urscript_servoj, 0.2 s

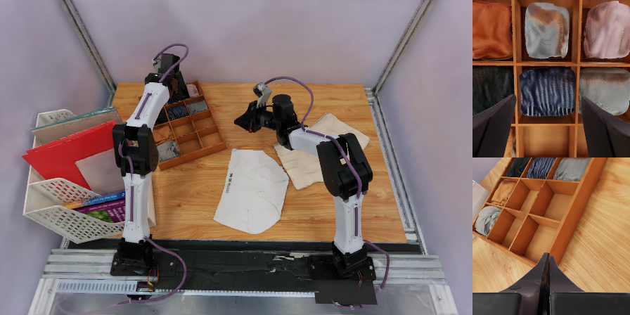R joints 24 121 78 26 -34 20, 471 21 129, 49 84 -24, 70 -54 -47, 0. L joints -7 137 129 -44 -17 -24, 589 271 109, 62 22 -76, 38 -92 4, 64. Camera -173 6 958, 51 2 -86, 2 -100 -1
servoj([0.4232, 2.1042, 1.3551, 0.4557, -0.6020, 0.3454]) # right
rq_move(255) # right
servoj([-0.1206, 2.3926, 2.2570, -0.7631, -0.3005, -0.4185]) # left
rq_move(69) # left

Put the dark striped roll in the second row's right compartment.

servoj([0.4485, 2.2251, 1.5234, 0.4020, -0.7092, 0.3044]) # right
servoj([-0.1345, 2.3876, 2.2531, -0.7477, -0.3193, -0.4277]) # left
rq_move(70) # left
